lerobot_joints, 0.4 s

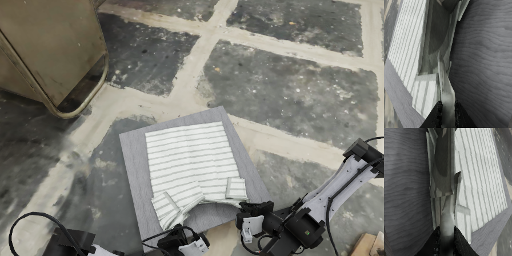R joints 116 65 37 -54 59 24, 57 -112 135, 75 42 -50, 64 -26 73, 11. L joints -117 80 45 -66 -58 -42, 49 104 122, 80 -30 -51, -59 -29 -76, 12. Camera -118 107 939, 53 -15 -83, -27 -96 0
{"right_j1.pos": 115.7, "right_j2.pos": 65.1, "right_j3.pos": 36.9, "right_j4.pos": -54.2, "right_j5.pos": 59.4, "right_j6.pos": 24.0, "right_grip.pos": 12, "left_j1.pos": -117.1, "left_j2.pos": 80.4, "left_j3.pos": 44.8, "left_j4.pos": -65.8, "left_j5.pos": -58.5, "left_j6.pos": -41.9, "left_grip.pos": 12}

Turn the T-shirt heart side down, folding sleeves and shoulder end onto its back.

{"right_j1.pos": 120.0, "right_j2.pos": 69.4, "right_j3.pos": 36.9, "right_j4.pos": -63.9, "right_j5.pos": 60.3, "right_j6.pos": 33.3, "right_grip.pos": 0, "left_j1.pos": -120.9, "left_j2.pos": 82.2, "left_j3.pos": 45.0, "left_j4.pos": -73.6, "left_j5.pos": -58.0, "left_j6.pos": -48.6, "left_grip.pos": 0}
